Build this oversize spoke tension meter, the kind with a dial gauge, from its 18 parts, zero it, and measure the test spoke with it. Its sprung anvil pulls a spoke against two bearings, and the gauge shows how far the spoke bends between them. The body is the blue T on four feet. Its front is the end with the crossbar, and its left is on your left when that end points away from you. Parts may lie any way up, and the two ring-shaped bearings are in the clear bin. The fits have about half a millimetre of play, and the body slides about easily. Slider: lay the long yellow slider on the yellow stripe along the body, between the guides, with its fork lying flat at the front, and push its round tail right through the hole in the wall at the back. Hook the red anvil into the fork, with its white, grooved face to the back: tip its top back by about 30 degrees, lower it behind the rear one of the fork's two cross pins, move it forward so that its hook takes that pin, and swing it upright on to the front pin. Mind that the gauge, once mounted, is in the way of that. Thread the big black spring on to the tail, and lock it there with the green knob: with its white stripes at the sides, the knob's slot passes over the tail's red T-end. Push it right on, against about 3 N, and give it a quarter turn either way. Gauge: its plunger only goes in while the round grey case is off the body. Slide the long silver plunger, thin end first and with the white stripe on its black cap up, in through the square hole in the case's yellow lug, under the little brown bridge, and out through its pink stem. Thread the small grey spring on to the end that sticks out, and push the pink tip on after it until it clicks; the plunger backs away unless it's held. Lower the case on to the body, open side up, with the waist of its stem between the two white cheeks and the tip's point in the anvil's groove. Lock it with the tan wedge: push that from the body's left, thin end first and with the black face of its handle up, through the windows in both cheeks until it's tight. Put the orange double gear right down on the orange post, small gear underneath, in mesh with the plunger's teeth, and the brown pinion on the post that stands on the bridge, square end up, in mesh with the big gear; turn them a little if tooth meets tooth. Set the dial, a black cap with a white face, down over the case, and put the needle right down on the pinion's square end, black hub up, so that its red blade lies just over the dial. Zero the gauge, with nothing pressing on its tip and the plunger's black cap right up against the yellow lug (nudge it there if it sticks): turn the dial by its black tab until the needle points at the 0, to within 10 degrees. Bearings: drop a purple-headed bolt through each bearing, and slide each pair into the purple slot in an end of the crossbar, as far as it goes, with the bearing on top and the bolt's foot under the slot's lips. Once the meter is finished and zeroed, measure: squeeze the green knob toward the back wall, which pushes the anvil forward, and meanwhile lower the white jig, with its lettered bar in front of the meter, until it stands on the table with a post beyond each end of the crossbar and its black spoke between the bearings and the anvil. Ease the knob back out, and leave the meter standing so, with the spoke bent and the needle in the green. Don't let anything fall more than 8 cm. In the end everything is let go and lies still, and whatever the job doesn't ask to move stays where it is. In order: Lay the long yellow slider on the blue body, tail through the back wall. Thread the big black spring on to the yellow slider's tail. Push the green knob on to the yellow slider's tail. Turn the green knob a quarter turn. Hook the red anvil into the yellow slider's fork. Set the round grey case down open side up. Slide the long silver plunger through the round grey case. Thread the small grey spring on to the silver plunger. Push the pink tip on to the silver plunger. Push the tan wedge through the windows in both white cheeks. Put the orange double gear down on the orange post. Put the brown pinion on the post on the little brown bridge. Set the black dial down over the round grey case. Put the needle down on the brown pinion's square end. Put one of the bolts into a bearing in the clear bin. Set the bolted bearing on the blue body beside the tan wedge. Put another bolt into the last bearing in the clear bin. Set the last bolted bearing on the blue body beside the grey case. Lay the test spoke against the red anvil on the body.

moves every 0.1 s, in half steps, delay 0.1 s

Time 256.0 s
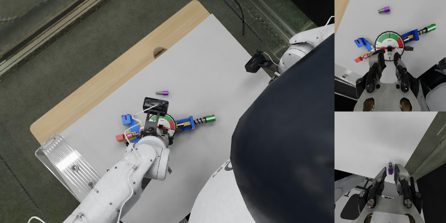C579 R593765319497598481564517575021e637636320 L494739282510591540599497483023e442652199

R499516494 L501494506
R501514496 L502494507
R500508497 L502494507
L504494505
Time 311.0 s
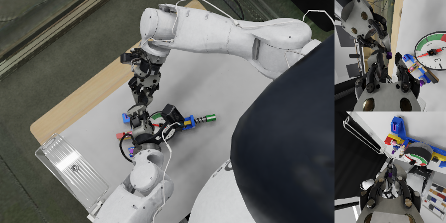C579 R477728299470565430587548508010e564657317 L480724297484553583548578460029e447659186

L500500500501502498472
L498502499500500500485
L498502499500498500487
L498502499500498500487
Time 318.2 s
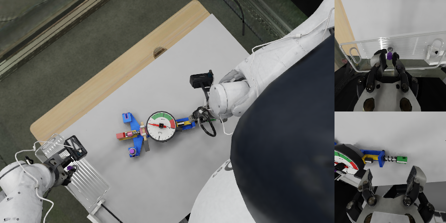C579 R530750293483598496596517521100e598646332 L422752253517597517565502424014e433639186

L501520498
L501516496
L502516497
L501518498e499498514
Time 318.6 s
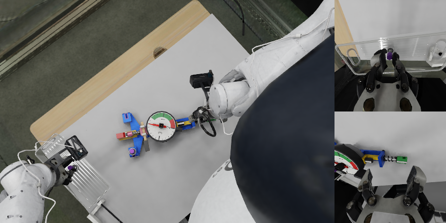C579 R530750293483598496596517521100e598646332 L421755253517597517565502424014e434640188

L504518498e499498517
L497510500
L499504502
hold
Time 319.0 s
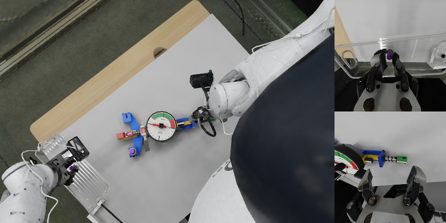C579 R530750293483598496596517521100e598646332 L422757252517597517564501424014e434640190

hold
hold
L499502502502500501521
L500502500502500501521
L501502498500500500516
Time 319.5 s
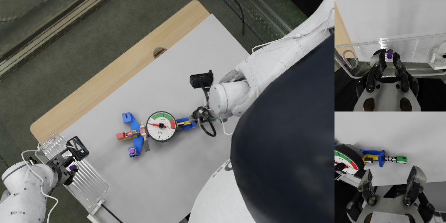C579 R530750293483598496596517521100e598646332 L422757253517597517565503424024e434640190

hold
hold
hold
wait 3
L501514498496500502500
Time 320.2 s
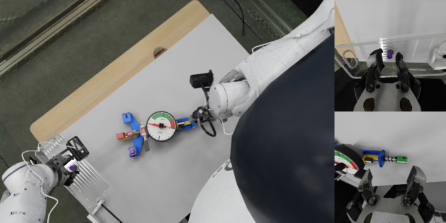C579 R530750293483598496596517521100e598646332 L422757253517597517565502424033e434641191

L500522497494502505500
L501524498494502505500
L498514499
L498512499496500502500
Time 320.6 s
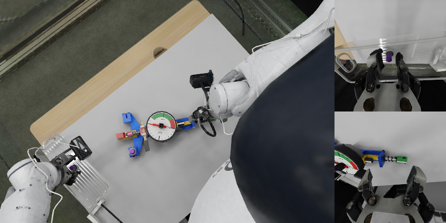C579 R530750293483598496596517521100e598646332 L422761252515598514564501423033e435643193

L497514498495500504500
L501514498
L501514498496500505500
L498514499496500505500e503500520
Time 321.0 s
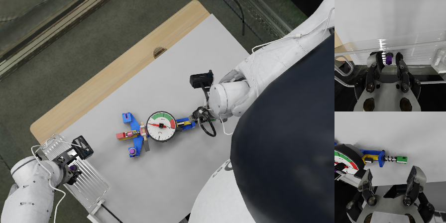C579 R530750293483598496596517521100e598646332 L422764252512599510564500423033e436644196

L502512501e500498520
L493502502
L494498505
L495496506
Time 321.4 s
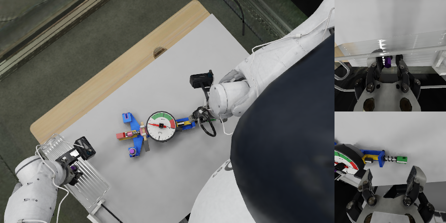C579 R530750293483598496596517521100e598646332 L422766251512599509563500423033e436644198

L496496505
L496496505
L498498503
L499498504
L498498503
L498496503
L498496503
L498498506
L498498506
L498498506
L498496503500500500467
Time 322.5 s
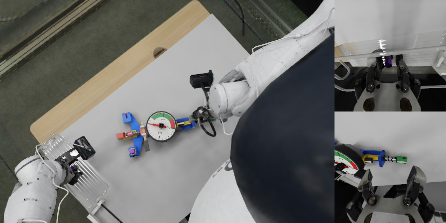C579 R530750293483598496596517521100e598646332 L422766252511599509563500423033e436644198

L498496503500500500467
L496498505500500500477
L496498505502500501477
L498496503502500501477
